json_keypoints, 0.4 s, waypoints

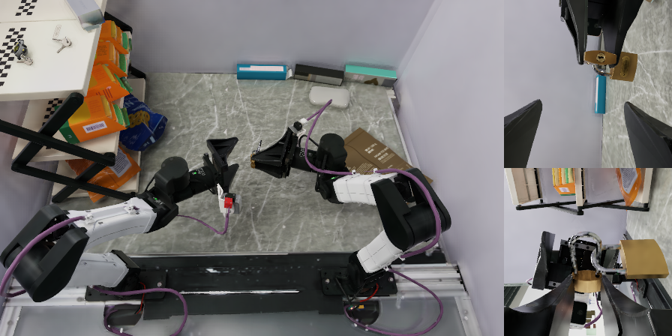R 271 -37 198, 31 95 -4, -2 -4 -100, 29. L 274 22 209, 44 -90 -7, -24 -5 -97, 88. Camera -202 26 943, 51 -5 -86, -3 -100 4
{"right": {"points": [233.6, -151.3, 203.1, 271.8, -36.6, 222.8, 270.7, -38.3, 173.5]}, "left": {"points": [221.9, 129.9, 216.7, 261.1, 19.7, 156.5, 287.2, 24.6, 261.0]}}

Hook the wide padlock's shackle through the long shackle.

{"right": {"points": [233.9, -151.5, 202.7, 271.6, -37.2, 208.0, 271.1, -37.9, 188.0]}, "left": {"points": [235.3, 125.7, 244.6, 239.1, 23.6, 161.5, 309.2, 16.7, 243.9]}}
